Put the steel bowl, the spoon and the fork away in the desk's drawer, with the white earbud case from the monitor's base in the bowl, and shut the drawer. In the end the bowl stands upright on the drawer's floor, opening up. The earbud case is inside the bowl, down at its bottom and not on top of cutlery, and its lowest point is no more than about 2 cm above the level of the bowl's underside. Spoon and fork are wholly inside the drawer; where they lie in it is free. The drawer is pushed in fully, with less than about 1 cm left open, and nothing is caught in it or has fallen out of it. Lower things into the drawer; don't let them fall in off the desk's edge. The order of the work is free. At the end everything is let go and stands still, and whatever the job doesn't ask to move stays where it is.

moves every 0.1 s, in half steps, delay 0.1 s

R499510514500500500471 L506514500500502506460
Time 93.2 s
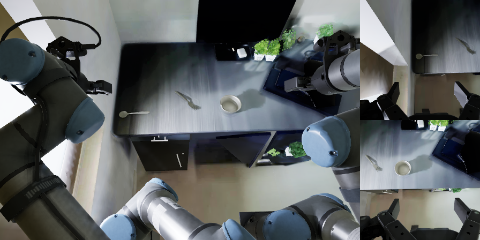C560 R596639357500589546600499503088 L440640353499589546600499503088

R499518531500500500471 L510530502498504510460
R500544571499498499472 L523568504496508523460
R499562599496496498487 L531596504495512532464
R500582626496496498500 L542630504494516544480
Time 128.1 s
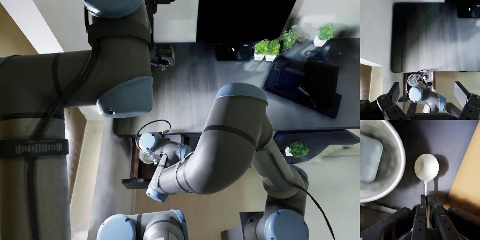C560 R493773346522597510590476537011 L484615355499591542600500503087

R504504499
R504504499
hold
hold
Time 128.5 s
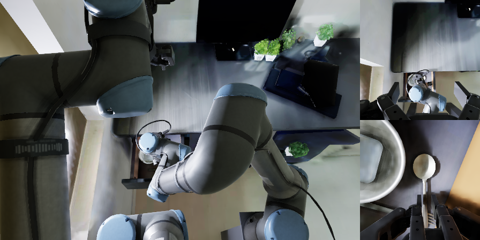C560 R493774346522597510590476537018 L484615355499591542600500503087

hold
R499482499
R496464498
R496414498
R493378498
R499350484501500504482
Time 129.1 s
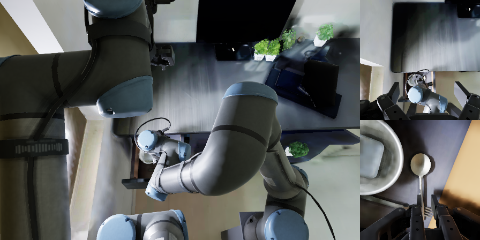C560 R493765345523597509589476537018 L484615355499591542600500503087

R504352472503500509482
R523392427505498523483
R532430394507498534500
R545478360511498544500
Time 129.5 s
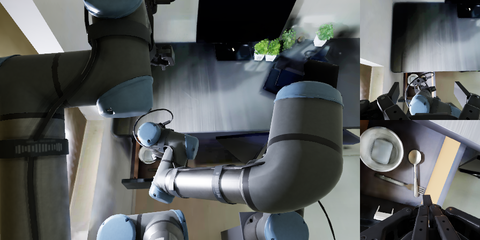C560 R495741337514598512591483537000 L484615355499591542600500503087

R544494353511498547500
R542526371508498541500
R534542395507498534500
R521582443505500520500
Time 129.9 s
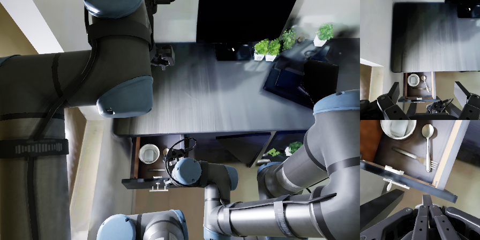C560 R503742312487597518592506538000 L484615355499591542600500503087

R511608474504500510500
R504598507
R502566517
R501526516
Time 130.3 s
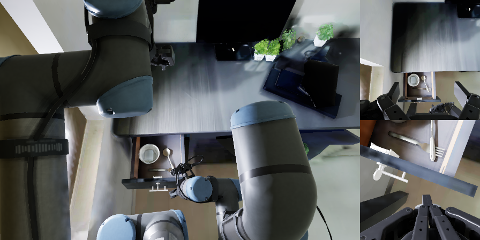C560 R505758308480596520592511538000 L484615355499591542600500503087

R500512506
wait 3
R500498506
R499498514
R499500523
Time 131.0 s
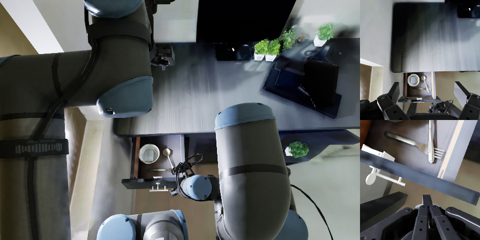C560 R505761310480596520592511538000 L484615355499591542600500503087

R499502528504500502500
R503508544513498502500
R505512561520496504500
R509520590530492505500
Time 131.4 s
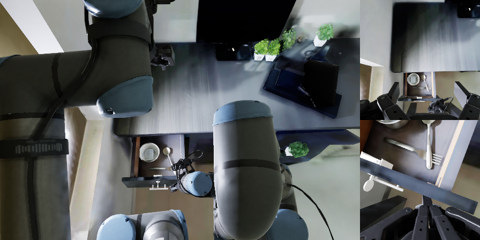C560 R505761316479595524591510540000 L484615355499591542600500503087

R510524608535490506500
R511530624542490507500
R511530629542490507500
R512530631545490507500
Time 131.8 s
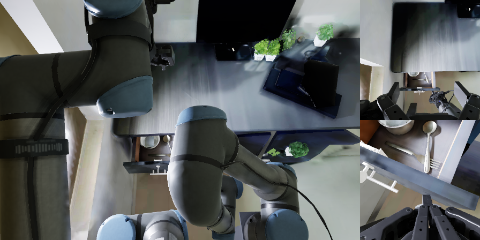C560 R506766336472586543588505547000 L484615355499591542600500503087

R513528632544490506500
R512530628544490506500
R514528626542490507500
R510522608532492505500
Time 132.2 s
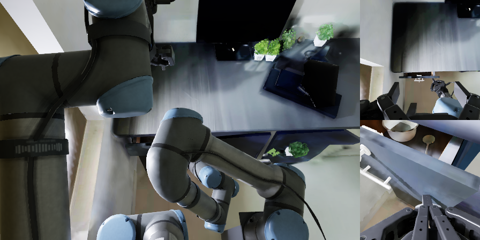C560 R508771359465570563585495553000 L484615355499591542600500503087

R509514592523496504500
R502506561508498500500
R503504544
R499500520
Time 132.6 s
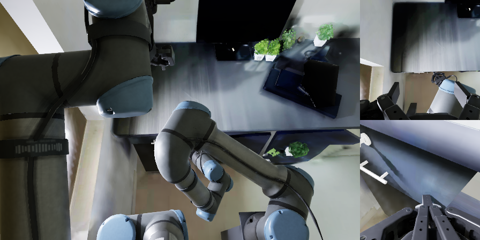C560 R509774375462560570583490554000 L484615355499591542600500503087

R500498511
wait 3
R500498503
R498498504
R500498506
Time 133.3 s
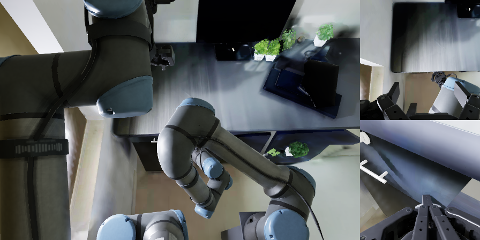C560 R509774377462560570583489554000 L484615355499591542600500503087

R498500504
R500500503
R500500503
R501500504
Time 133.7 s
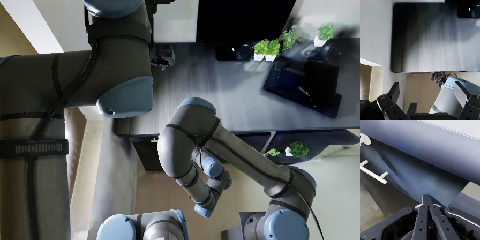C560 R509774377462560570583490554000 L484615355499591542600500503087

R500500506
R498500504
R500500503
R500500503
